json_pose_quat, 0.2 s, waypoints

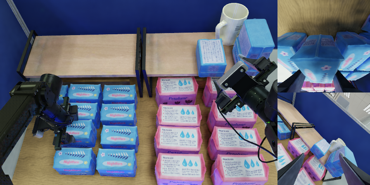R 448 -192 289, 88 43 -20, 46 -66 59, 88. L 346 262 100, 2 -21 -98, 100 3 2, 58. Camera 5 -5 859, 54 8 -83, 5 -100 -6
{"right": {"position": [0.448, -0.192, 0.289], "rotation": [0.058, 0.660, 0.406, 0.630], "gripper": 0.088}, "left": {"position": [0.346, 0.262, 0.100], "rotation": [0.084, 0.693, 0.713, -0.069], "gripper": 0.058}}

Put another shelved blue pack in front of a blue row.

{"right": {"position": [0.486, -0.288, 0.286], "rotation": [-0.010, 0.812, 0.061, 0.580]}, "left": {"position": [0.346, 0.262, 0.073], "rotation": [0.085, 0.696, 0.710, -0.068], "gripper": 0.018}}
